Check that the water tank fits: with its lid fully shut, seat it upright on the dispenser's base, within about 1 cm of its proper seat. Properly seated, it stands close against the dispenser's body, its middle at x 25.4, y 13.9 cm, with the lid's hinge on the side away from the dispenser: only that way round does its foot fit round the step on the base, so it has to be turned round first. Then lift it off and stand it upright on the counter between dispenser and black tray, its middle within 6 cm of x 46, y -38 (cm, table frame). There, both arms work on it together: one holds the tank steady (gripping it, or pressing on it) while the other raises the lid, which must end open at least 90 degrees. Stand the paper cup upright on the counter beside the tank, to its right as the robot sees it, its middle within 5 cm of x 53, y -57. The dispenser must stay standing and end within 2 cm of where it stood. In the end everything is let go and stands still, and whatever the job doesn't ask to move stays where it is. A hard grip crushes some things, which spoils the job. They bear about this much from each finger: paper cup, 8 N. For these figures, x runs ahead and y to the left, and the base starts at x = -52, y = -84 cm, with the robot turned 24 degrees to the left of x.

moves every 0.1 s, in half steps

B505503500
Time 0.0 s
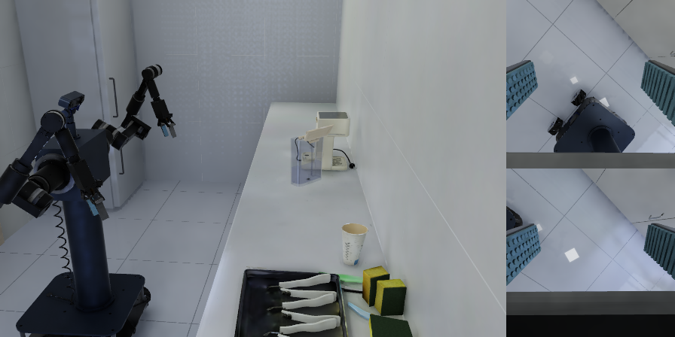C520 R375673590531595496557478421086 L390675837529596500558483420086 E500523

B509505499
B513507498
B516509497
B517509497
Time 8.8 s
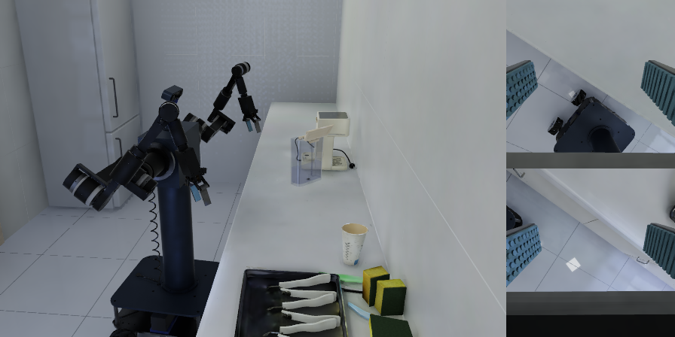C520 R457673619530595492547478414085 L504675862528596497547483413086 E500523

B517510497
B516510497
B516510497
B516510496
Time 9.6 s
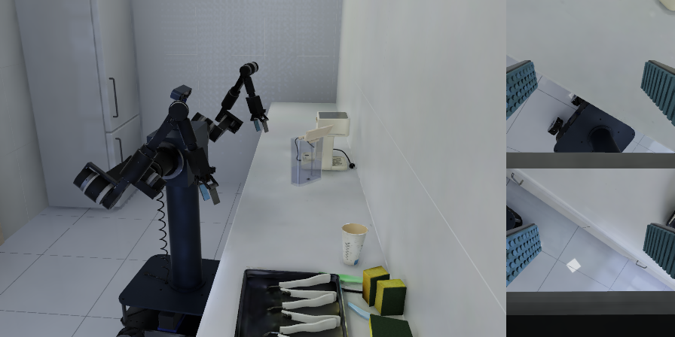C520 R465673621530595492546478414085 L514675864528596496546483413086 E500523

B517509497
B516510497
B516510496
B516510496
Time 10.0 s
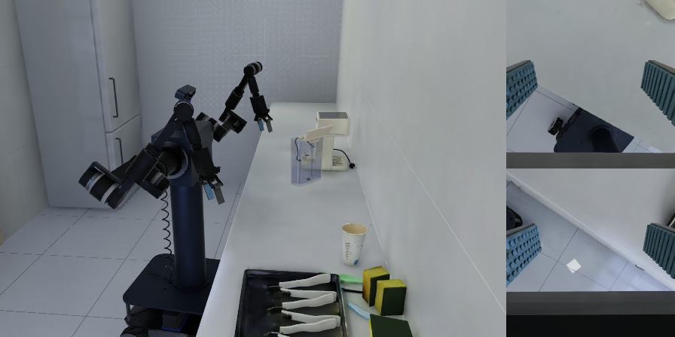C520 R469673622530595492545478414085 L520675864528596496545483412086 E500523

B516510497
B517510497
B517510497
B517510497
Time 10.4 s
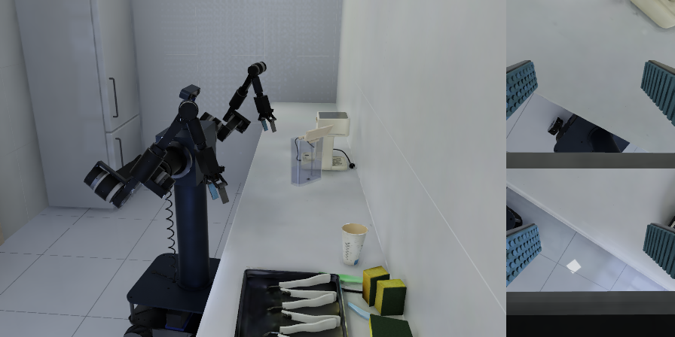C520 R472673623530595491545478413085 L524675865528596496545483412086 E500523

B516509496
B516509496
B516509497
B516510497
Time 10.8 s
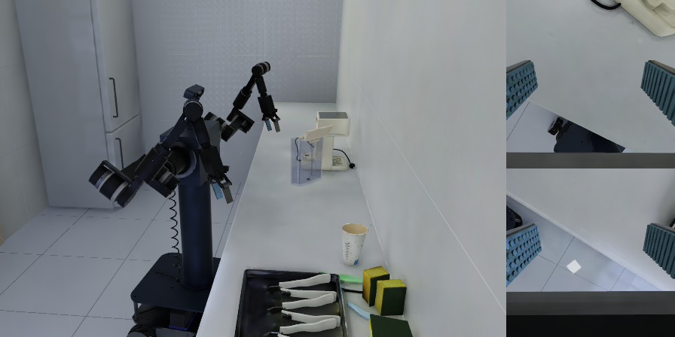C520 R476673624530595491544478413085 L530675865528596496544483412086 E500523

B517510497
B517510497
B517510497
B517510497
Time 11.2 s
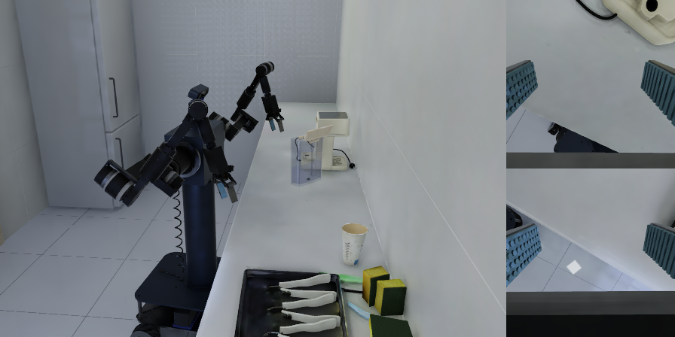C520 R480673625530595491544478413085 L535675866528596496544483412086 E500523

B516510496
B516510496
B516510497
B512507498
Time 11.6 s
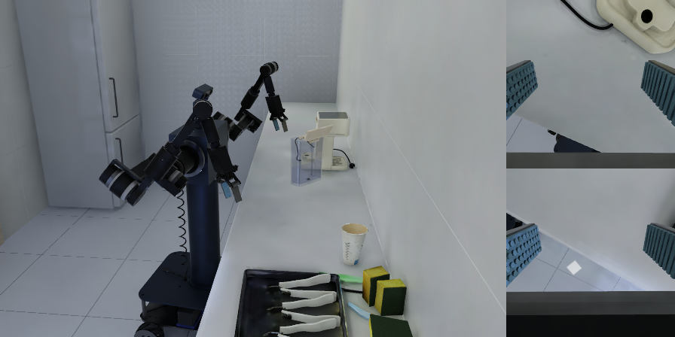C520 R484673626530595491543478412085 L541675867528596495543483411086 E500523

B508505499
hold
hold
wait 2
L500498500488462501500
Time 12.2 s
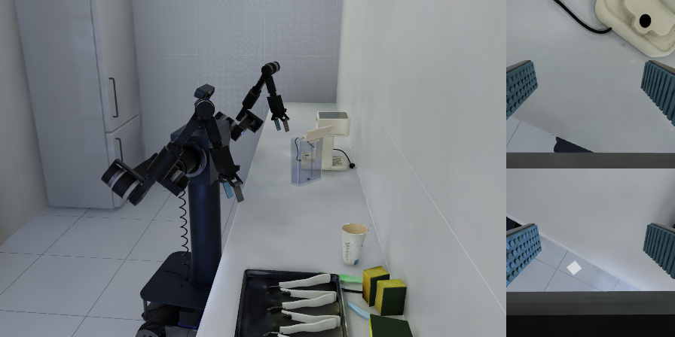C520 R486673626530595491543478412085 L543675867528596495543483411086 E500523

L500500500476424504500
L500500500474416504500
L500500500476418504500
L500500500476418504500
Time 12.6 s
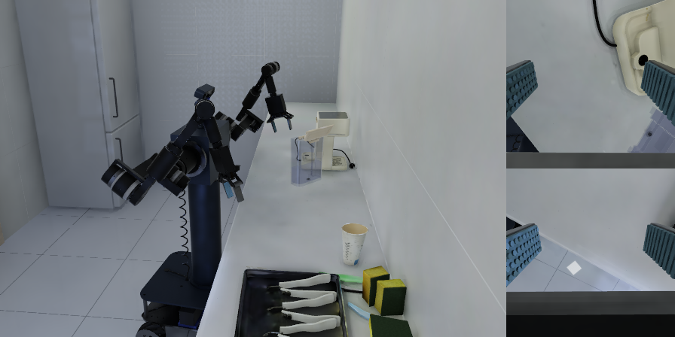C520 R486673626530595491543478412085 L542675867528596495590472467086 E500523

L500498500476416504500
L500498500476418504500
L500500500474418504500
L500500500474418504500
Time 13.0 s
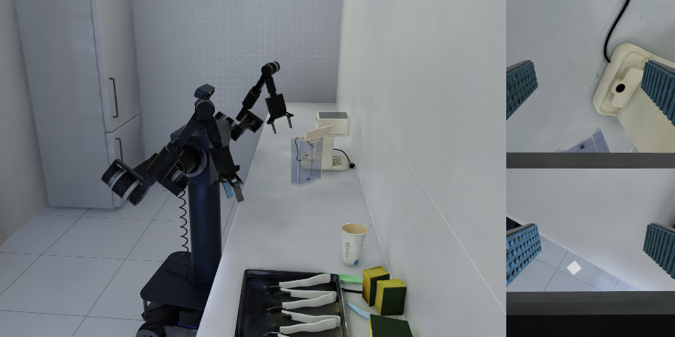C520 R486673626530595491543478412085 L542675867528596496590475535086 E500523

L500500500476418502500
L500500500488456501500
L500498500498494500500
hold
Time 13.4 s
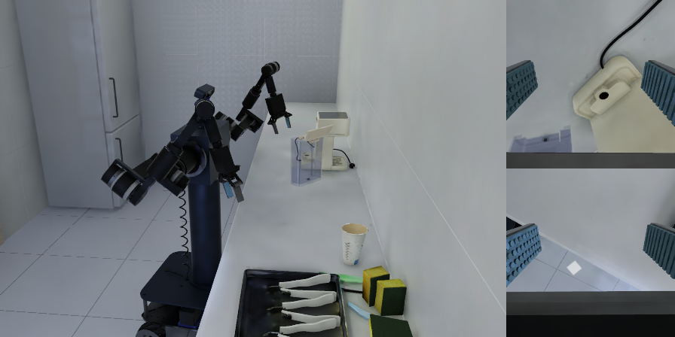C520 R486673626530595491543478412085 L542675867528596496577480560086 E500523

hold
L502498500
L507490496498494500500
L515480492498488499500
L522470489498484499500
L529460483496480499500
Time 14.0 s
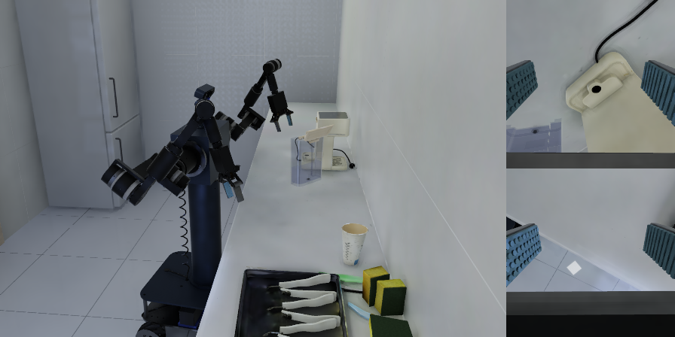C520 R486673626530595491543478412085 L546670865529596496570481569086 E500523

L533452476495476497500
L536446469495472495500
L538442460495468495500
L540438451493466496500
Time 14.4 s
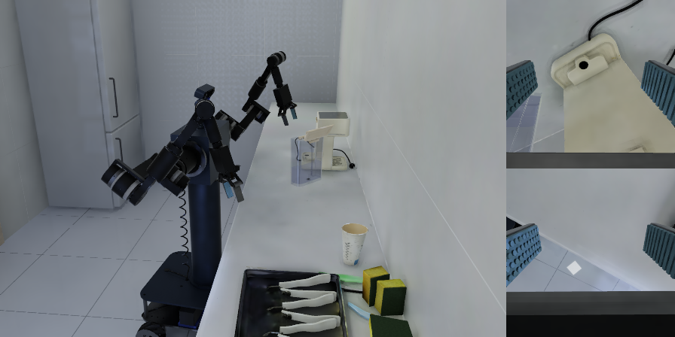C520 R486673626530595491543478412085 L554659858532595499551483584086 E500523

L539434441493464496500
L539434431490462494500
L534436420490460492500
L530438412490460492500
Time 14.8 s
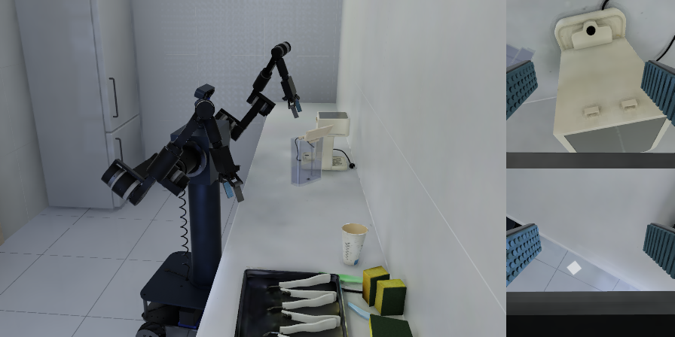C520 R486673626530595491543478412085 L562645843536593502522489597086 E500523

L524444406488460493500
L519452401488460493500
L514456396488460493500
L507464393487460491500
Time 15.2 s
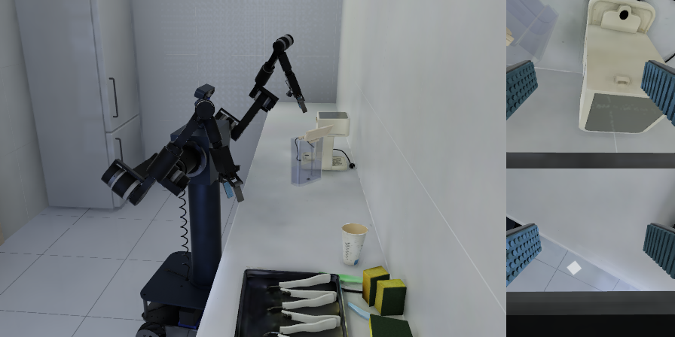C520 R486673626530595491543478412085 L566635822540591505488499599086 E500523

L500472391487462491500
L497480394487464491500
L492488399487466491500
L487496404488470493500
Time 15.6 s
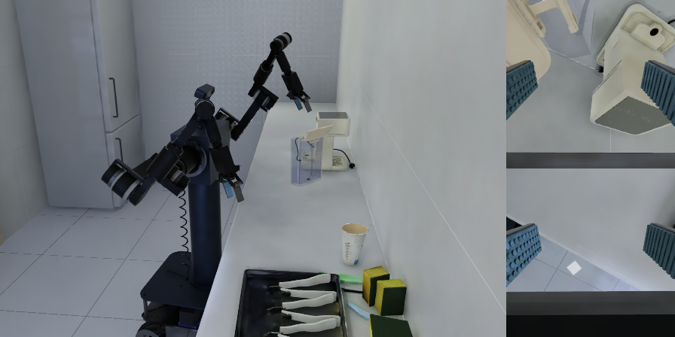C520 R486673626530595491543478412085 L565631800544589508461511591086 E500523

L485500411488472493500
L485504419488474493500
L483508430490478494500
L484508442492480494500
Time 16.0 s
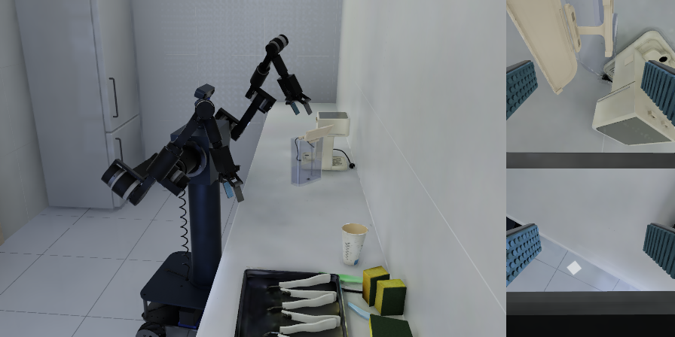C520 R486673626530595491543478412085 L562632784547588509445521581086 E500523

L487508456495484495500
L490506467495490497500
L493504481498494499500
L498502492
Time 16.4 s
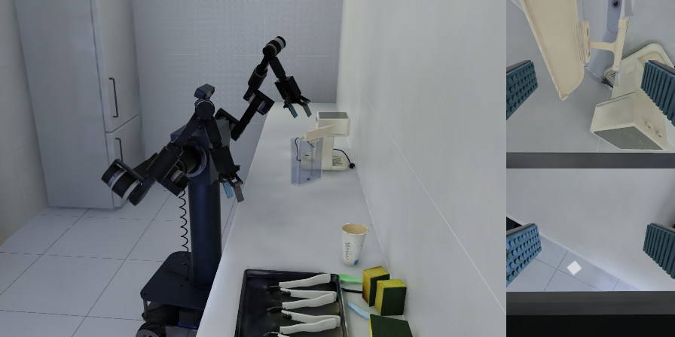C520 R486673626530595491543478412085 L560632778548587510440525576086 E500523

hold
hold
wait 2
R500496500 L510504498501500506500
R500492500 L521506495503500512500
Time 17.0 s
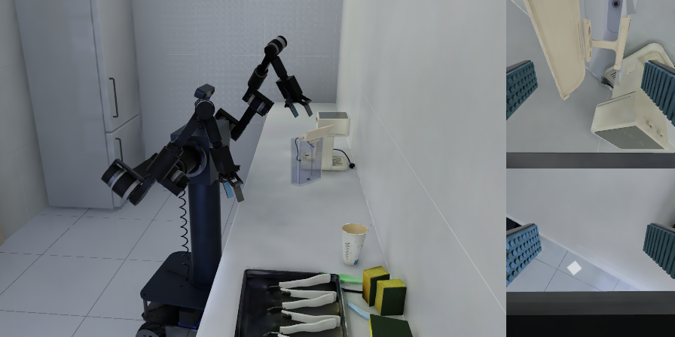C520 R486673626530595491543478412085 L562632778546588510439523576086 E500523

R500492500 L525508494503498512500
R500492500 L520512491503498514500
R500492500 L516502496502500510500
R500484500 L512498497504500507500
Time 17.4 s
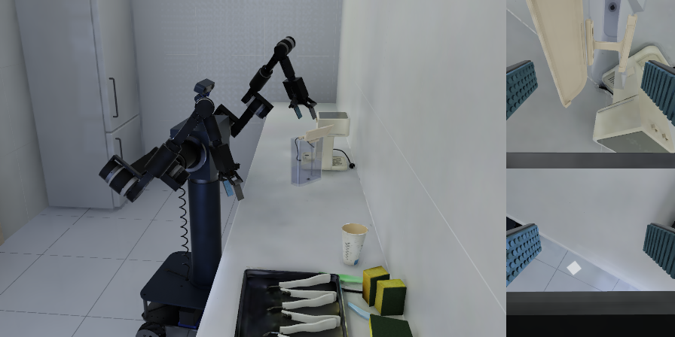C520 R486671626530595491543478412085 L566634777539591513438516576086 E500523

R500474500 L510500498501500506500
R500468500 L510500498501500506500
R500470500 L512504497501500506500
R500474500 L510500498
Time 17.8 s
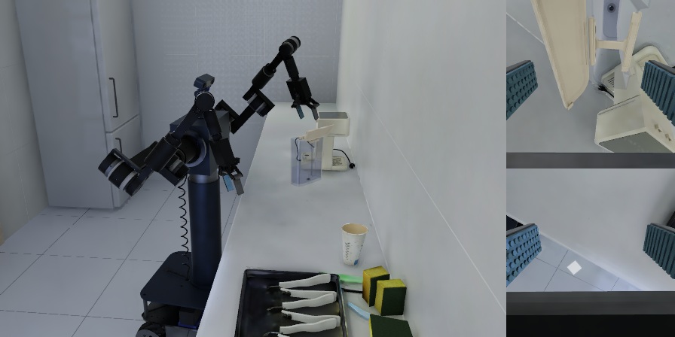C520 R486666626530595491543478412085 L568635776536592513437513577086 E500523

R500478500 L508502498503498505500
R500472500 L508500498503500505500
R500468500 L510498498501500506500
R500470500 L510500500
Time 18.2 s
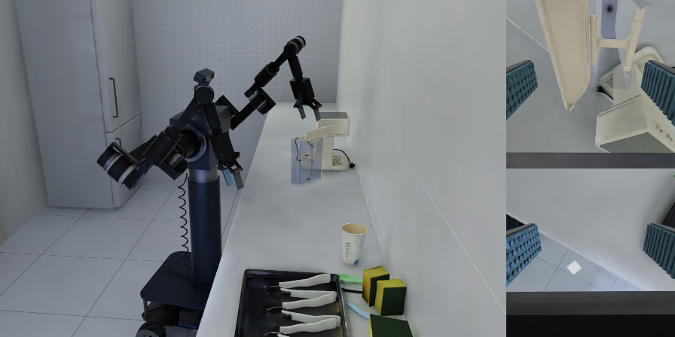C520 R486660626530595491543478412085 L570635776532593515436510576086 E500523

R500476500 L508500500501500504500
R500478500 L508502498
R500472500 L508500498501500506500
R500472500 L508502498501500506500
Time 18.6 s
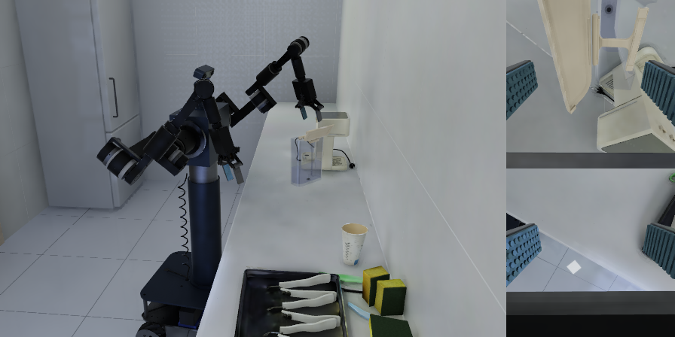C520 R486655626530595491543478412085 L571636775530594515436507577086 E500523

R498468500 L510498498501500506500
R500476500 L508500498
R500476500 L506500499503500503500
R500474500 L506502499
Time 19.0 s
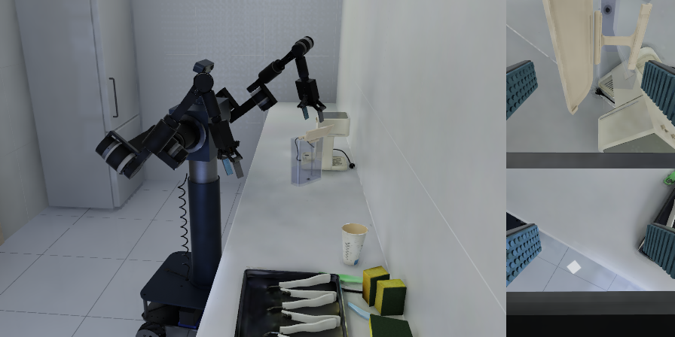C520 R486650626530595491543478412085 L573636775527595516436505577086 E500523

R500468500 L508498498501500504500
R500472500 L508502498
R500476500 L506498499501500504500
R500478502 L506500499
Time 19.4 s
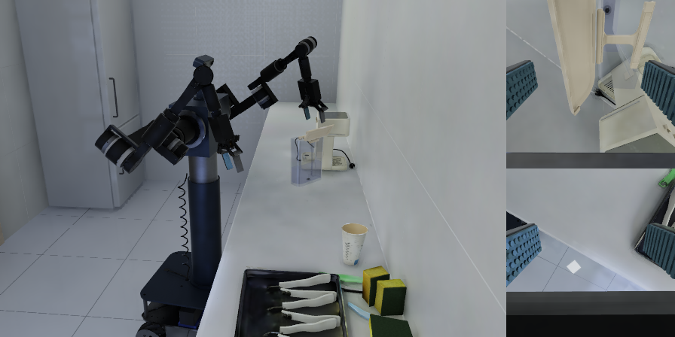C520 R486645626530595491543478412085 L574637775524595517436503577086 E500523

R500470500 L506498501501500504500
R500470500 L506502501
R500468500 L508498498501500504500
R500478500 L506502499
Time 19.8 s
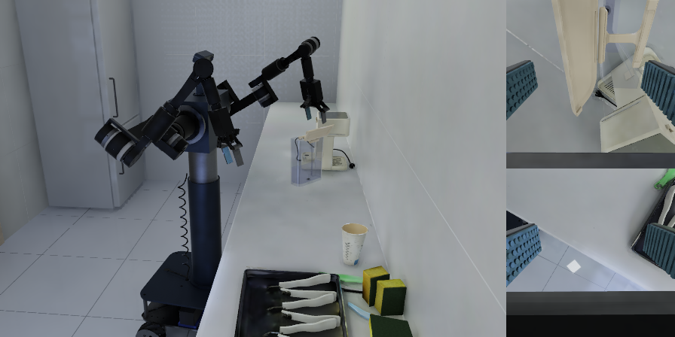C520 R486639626530595491543478412085 L576637774522596518436501577086 E500523

R500474500 L504498499501500504500
R500474500 L506500499501498504500
R500470500 L506498499501498504500
R500468500 L506500499501500504500
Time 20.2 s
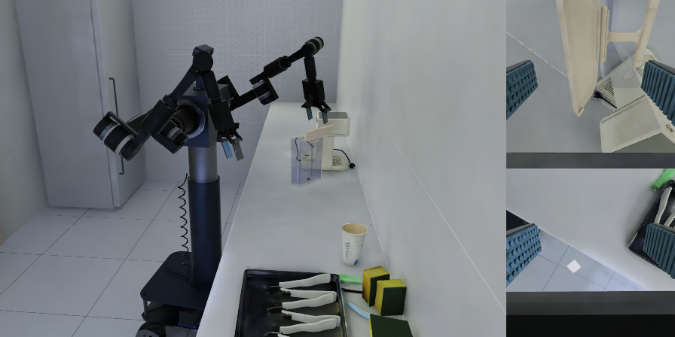C520 R486634626530595491543478412085 L577638774520596518435499576086 E500523

R500474500 L506500499
R500490500 L502512500
L499520502
L499518506
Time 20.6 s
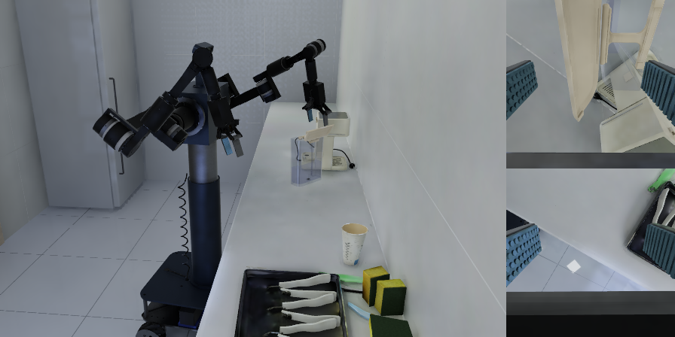C520 R485631626530595491543478412085 L577640775519596519435498576086 E500523

L499518504
L497524505498500500500
L495526505
L496524509
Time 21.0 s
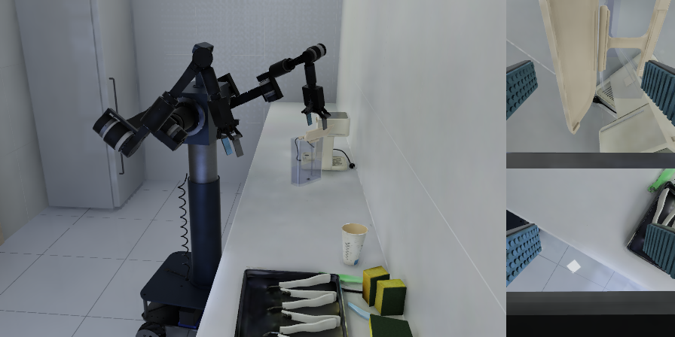C520 R485631626530595491543478412085 L577646776519597518435498576086 E500523

L497516505
L493506512498500500500
L486504518
L482504521
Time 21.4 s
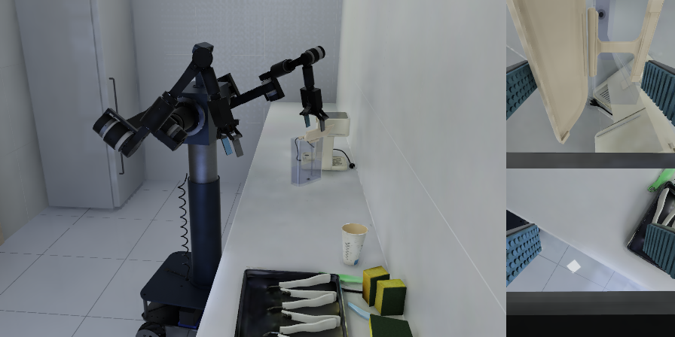C520 R485631626530595491543478412085 L574648778519597517435499576086 E500523

L483504523
L490504517
L489502515498500499500
L484500518
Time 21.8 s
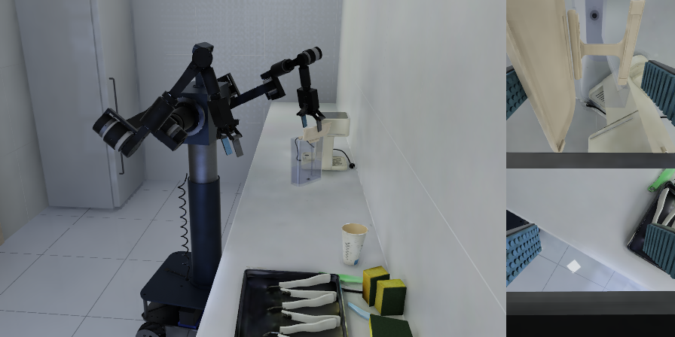C520 R485631626530595491543478412085 L571649782519597517435500576086 E500523

L485500522
L484500520
L486500520
L492500510
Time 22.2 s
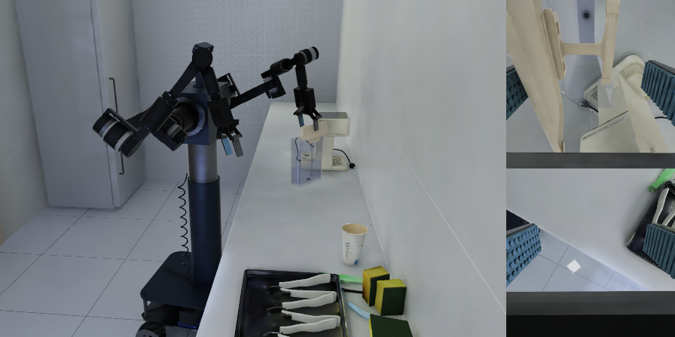C520 R485631626530595491543478412085 L568649786519597516435500576086 E500523

L494500510
L491500513
L489500513
L491500513
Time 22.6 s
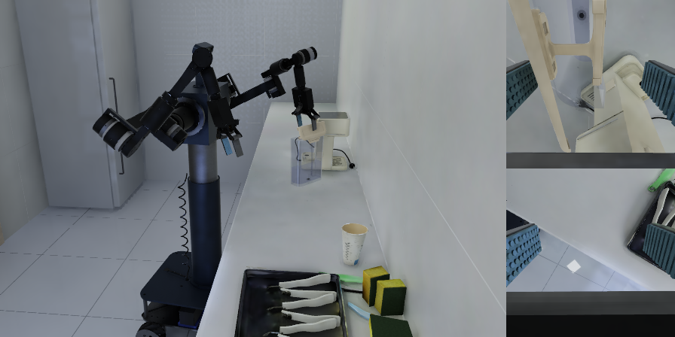C520 R485631626530595491543478412085 L566649788519597516435500576086 E500523

L493498512
L494498508
L498500500
L505502495
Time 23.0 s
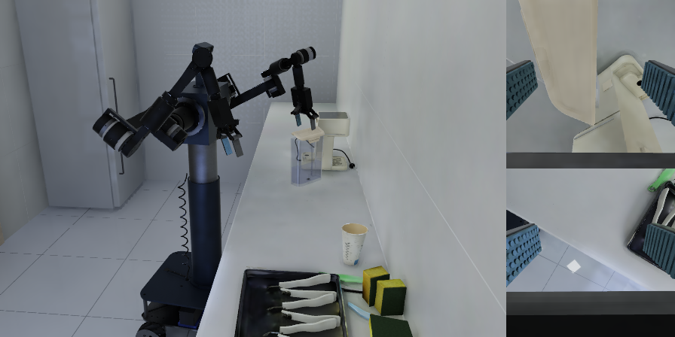C520 R485631626530595491543478412085 L565649789519597516435500576086 E500523

L505502495
L505502495
L505502495
L505500495
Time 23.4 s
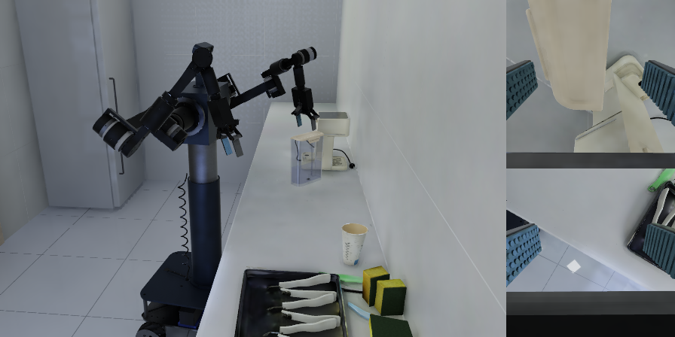C520 R485631626530595491543478412085 L566650788519597516435500576086 E500523

L505500495
L503502495
L503502495
L503500495
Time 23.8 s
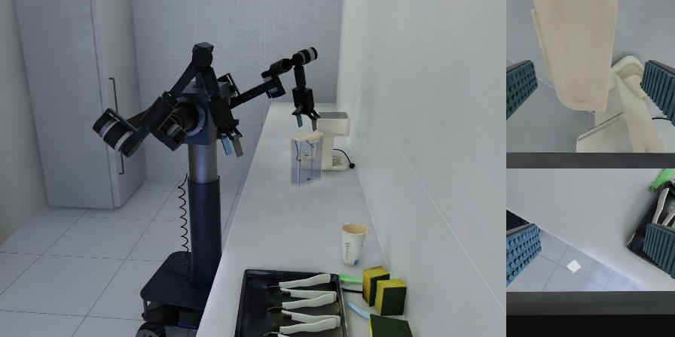C520 R485631626530595491543478412085 L567650787519597516435500576086 E500523

L503500495
L503500497
L503500497
L503500497
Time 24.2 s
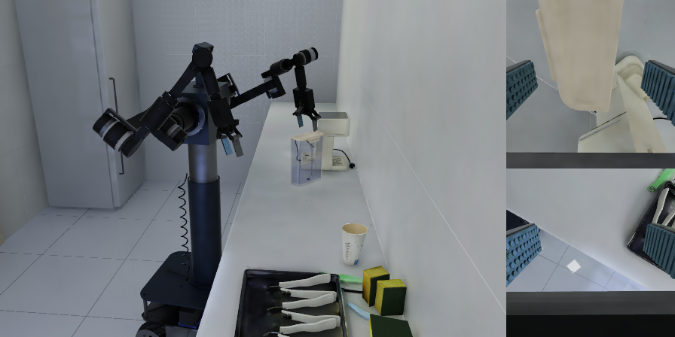C520 R485631626530595491543478412085 L567650786519597516435500576086 E500523

L503500495
L503500495
hold
L501500498
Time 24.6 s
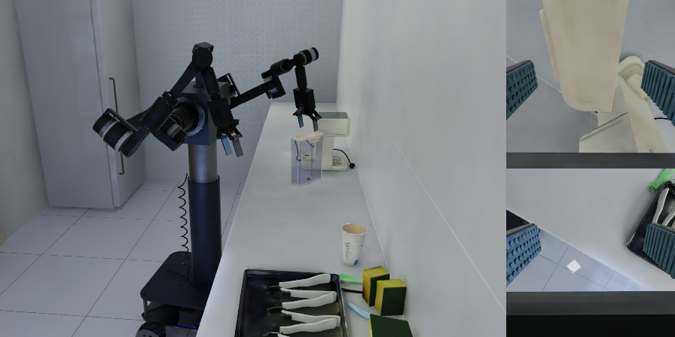C520 R485631626530595491543478412085 L568650786519597516435500576086 E500523

L503502497
hold
hold
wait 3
L500506498
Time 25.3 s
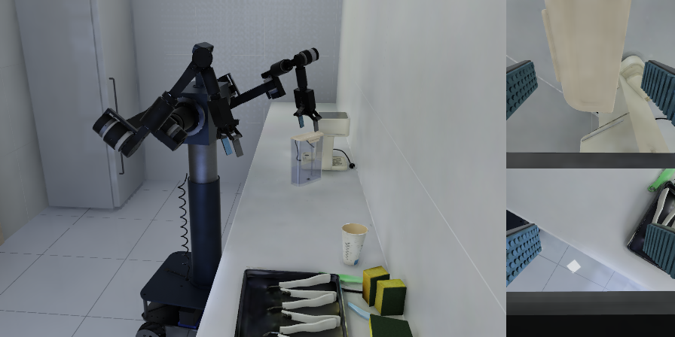C520 R485631626530595491543478412085 L568650785519597516435500576086 E500523

L501514498
L502518500
L500518500
L500516500
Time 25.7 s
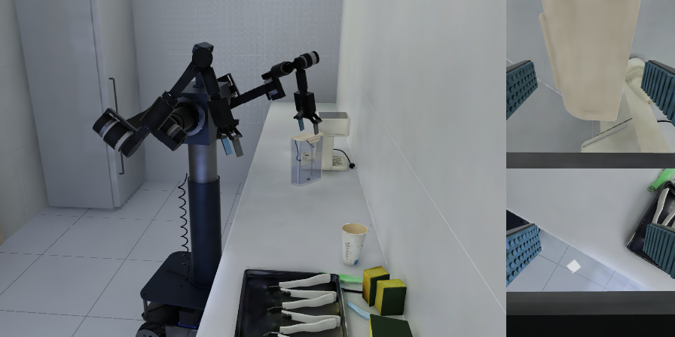C520 R485631626530595491543478412085 L568654785519597516435500576086 E500523

L500514500500500498500
L500512500
L502512500
L502510500
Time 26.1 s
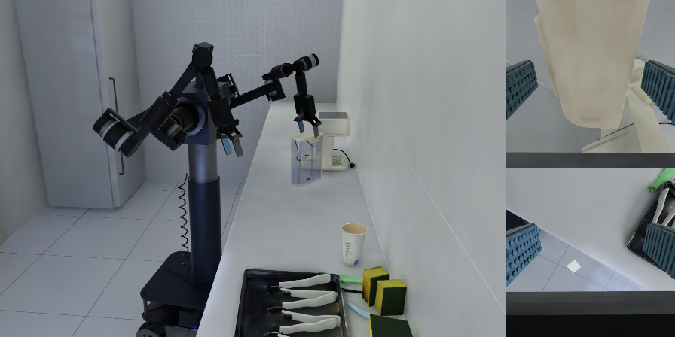C520 R485631626530595491543478412085 L569657785520597516436501576086 E500523

L500508500
L500508500
L500508500
L500508502
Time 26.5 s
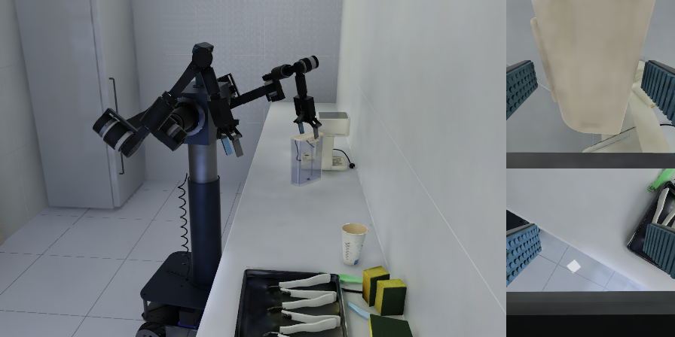C520 R485631626530595491543478412085 L569659785520597516436501576086 E500523

L500506502
L500504500
L500504500
L500504500
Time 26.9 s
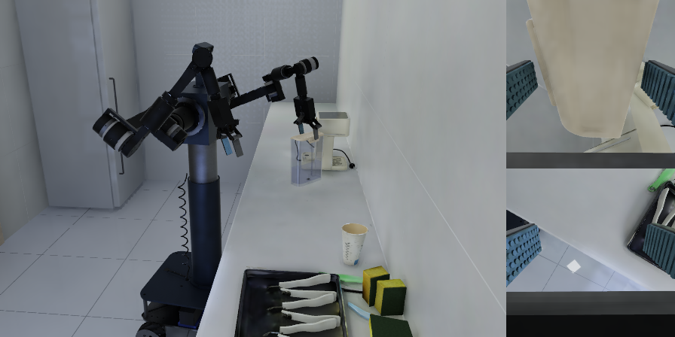C520 R485631626530595491543478412085 L569660785520597516436501576086 E500523

L500504500
L500504500
L500504500
L500504500
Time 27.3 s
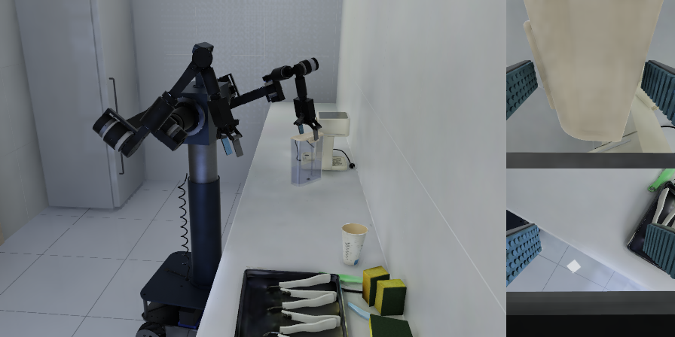C520 R485631626530595491543478412085 L569661785520597516435501576086 E500523

L500504500
L500504502
L500504502
L500504500
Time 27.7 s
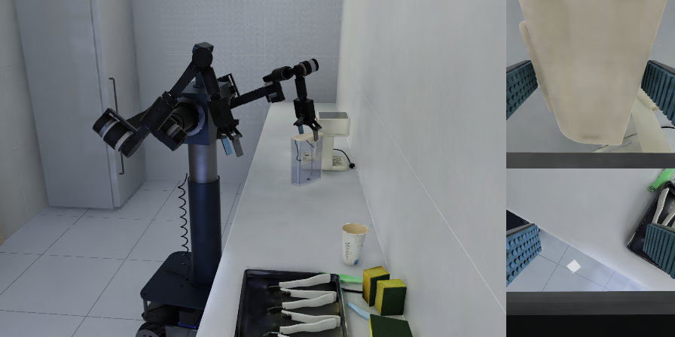C520 R485631626530595491543478412085 L569662785520597516435501576086 E500523

hold
L500500500500498500460
L500500500500498500460
L500500500500500500460
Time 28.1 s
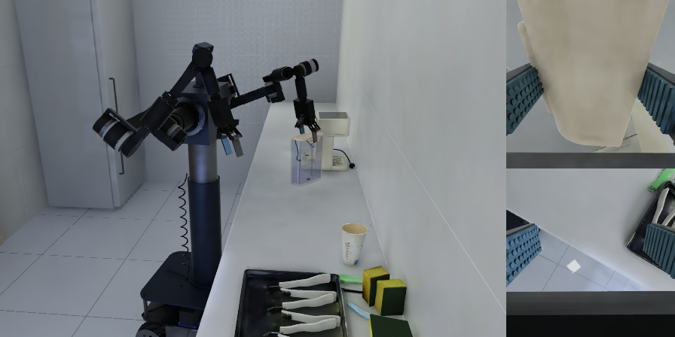C520 R485631626530595491543478412085 L569662785520597516435501576069 E500523

L500500500500500500460
L500500500500500500460
L500500500500500500460
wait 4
L500488500
L500476500
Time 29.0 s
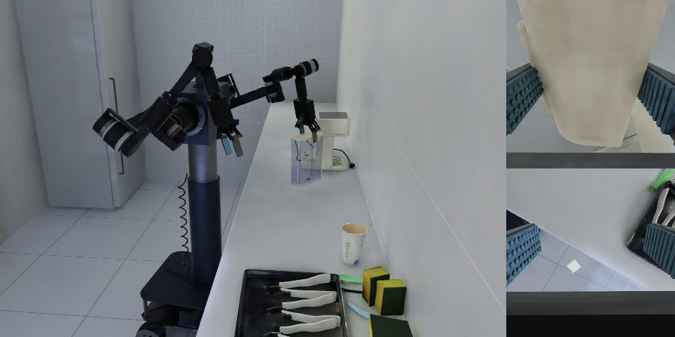C520 R485631626530595491543478412085 L569662785520597516435501576069 E500523

L500472500
L500470500
L500474500
L500474500
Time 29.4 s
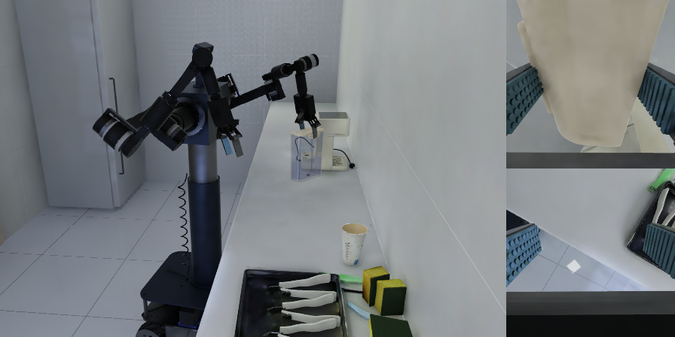C520 R485631626530595491543478412085 L568656785519597516435501576069 E500523

L500472500
L500470500
L500470500
L500474500
